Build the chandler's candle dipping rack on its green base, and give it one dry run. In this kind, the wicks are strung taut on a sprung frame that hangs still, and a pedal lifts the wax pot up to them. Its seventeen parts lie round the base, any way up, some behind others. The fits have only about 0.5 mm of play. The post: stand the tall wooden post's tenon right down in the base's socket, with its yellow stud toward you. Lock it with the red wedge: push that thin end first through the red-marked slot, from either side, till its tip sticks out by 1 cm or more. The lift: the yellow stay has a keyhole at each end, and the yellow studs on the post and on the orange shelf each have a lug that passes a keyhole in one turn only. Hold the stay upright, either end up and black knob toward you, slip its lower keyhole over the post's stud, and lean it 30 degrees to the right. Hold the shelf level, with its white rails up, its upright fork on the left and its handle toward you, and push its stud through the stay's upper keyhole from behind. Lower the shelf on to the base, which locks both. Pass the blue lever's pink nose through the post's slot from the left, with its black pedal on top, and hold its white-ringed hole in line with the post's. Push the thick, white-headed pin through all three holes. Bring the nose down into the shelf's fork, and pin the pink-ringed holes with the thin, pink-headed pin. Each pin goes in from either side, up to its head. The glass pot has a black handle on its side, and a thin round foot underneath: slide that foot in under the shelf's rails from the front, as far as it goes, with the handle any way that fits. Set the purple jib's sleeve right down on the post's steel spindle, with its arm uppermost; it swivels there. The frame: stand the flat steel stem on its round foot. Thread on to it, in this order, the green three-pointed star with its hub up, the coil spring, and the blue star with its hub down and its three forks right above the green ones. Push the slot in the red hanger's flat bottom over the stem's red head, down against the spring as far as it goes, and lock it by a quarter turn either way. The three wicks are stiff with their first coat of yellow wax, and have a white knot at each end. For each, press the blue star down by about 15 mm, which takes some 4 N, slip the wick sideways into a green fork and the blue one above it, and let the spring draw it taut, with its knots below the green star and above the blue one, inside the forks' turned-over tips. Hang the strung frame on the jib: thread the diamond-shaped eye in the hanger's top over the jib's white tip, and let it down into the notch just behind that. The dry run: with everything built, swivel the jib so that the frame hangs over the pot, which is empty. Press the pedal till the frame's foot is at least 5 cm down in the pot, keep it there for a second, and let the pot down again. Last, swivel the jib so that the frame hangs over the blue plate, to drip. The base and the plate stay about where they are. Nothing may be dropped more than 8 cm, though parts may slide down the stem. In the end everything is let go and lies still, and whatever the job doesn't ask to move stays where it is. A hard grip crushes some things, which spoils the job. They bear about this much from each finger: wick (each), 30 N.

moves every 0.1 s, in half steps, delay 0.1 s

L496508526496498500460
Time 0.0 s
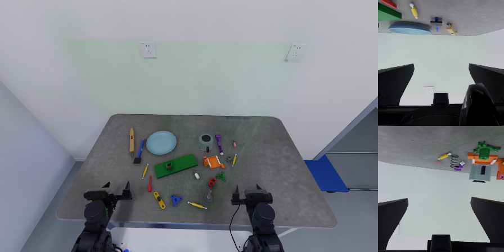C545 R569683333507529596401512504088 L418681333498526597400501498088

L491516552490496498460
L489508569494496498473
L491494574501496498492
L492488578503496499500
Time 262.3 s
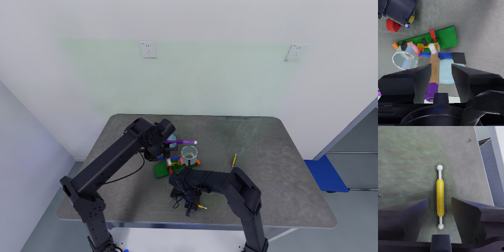C545 R510710318524597494468502405032 L469650350498596528400499494029

R502516501
R503512499
R502506501
R500502500499498502475
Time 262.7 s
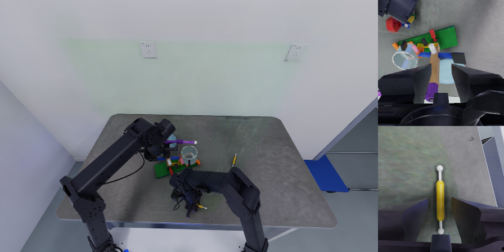C545 R511712318524597494468502405032 L469650350498596528400499494029

R500502500500498500475
R501502498500500500485
hold
hold
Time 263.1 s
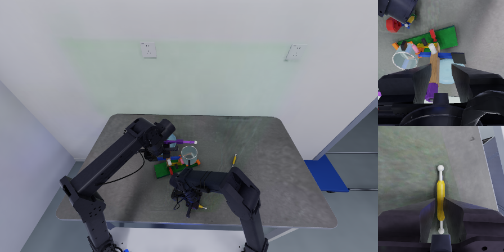C545 R511712318524597494469502405010 L469650350498596528400499494029

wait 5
R500484500
R500466500
R502468501
R499480502
R500492500
R497494501
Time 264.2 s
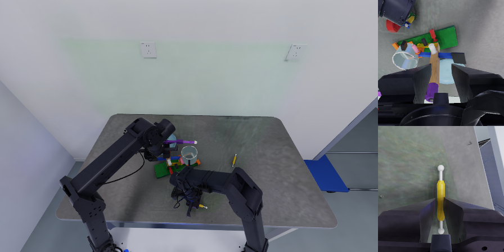C545 R511709318524597494469502405010 L469650350498596528400499494029

R497494501
R497494501
hold
hold
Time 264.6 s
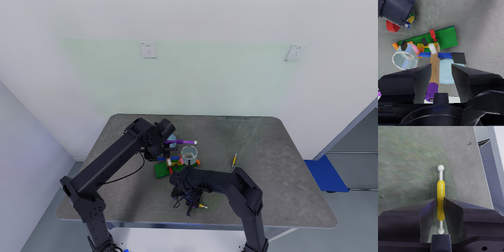C545 R511709318524597494469502405010 L469650350498596528400499494029

hold
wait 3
R511488498500494517500
R522478498501490532500
R522474504501486541500
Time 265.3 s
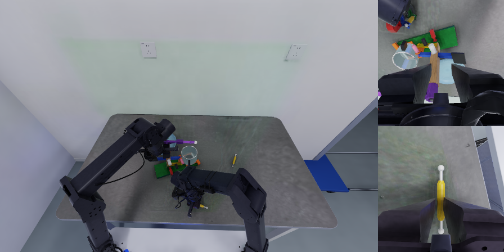C545 R511708317521597494469501405010 L469650350498596528400499494029

R515480512501484543500
R508482514500482545500
R504484517500482545500
R501484520500482545500 L521514495
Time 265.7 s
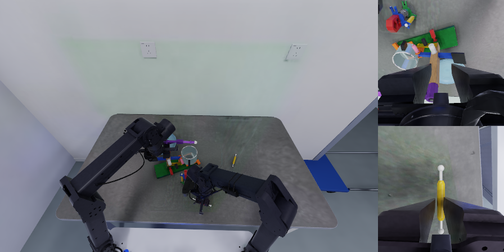C545 R516702318496600495476494403010 L469650350498596528400499494029

R500486523502480546500 L544526491
R496486526502480546500 L560534489501502498500
R495488526504480546500 L561534491
R491488529503482548500 L559532492501502498500
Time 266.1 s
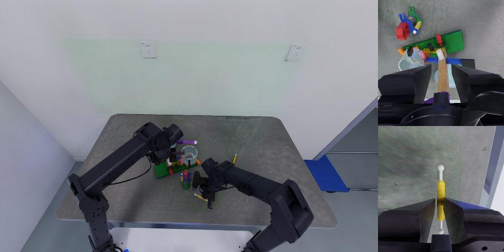C545 R517699323466594492488488402011 L477655348498596527400499496029

R491488531503482548500 L559534492
R487490534503480548500 L559534492
R487490536504480546500 L559532492503500499500
R484490541504482546500 L559530492
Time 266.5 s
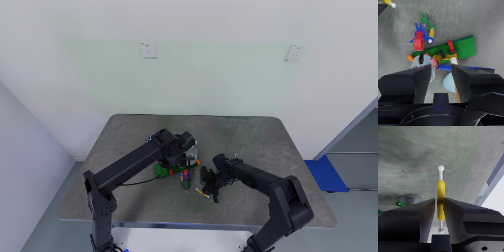C545 R517697328443581488500485401011 L487662345498596527400498498029

R482490542505482549500 L559530492503502499500
R481492544503482548500 L550536493
R479492543503482548500 L540544496
R479494545503484548500 L522546500
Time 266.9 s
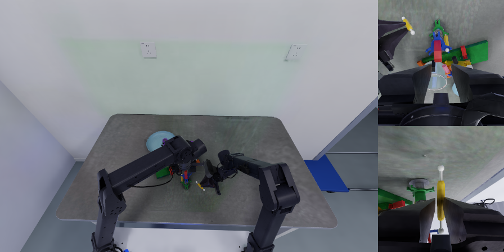C545 R514697337424563482513488402010 L497669343498596527400498499029

R479496545503484548500 L509548504
R475498550501484548500 L505544504
R473500550500486545500 L504538506
R482500530501492530500 L504520506
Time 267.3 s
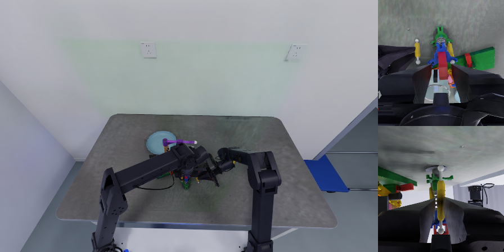C545 R511697346413543476523493403010 L499678343497596527400497499029

R478500517500494523500 L502510505503498497486
R472500517500494522500 L502506505503500497486
R474502512497496518500 L501504503503500497491
R485500499498498510500 L501506503
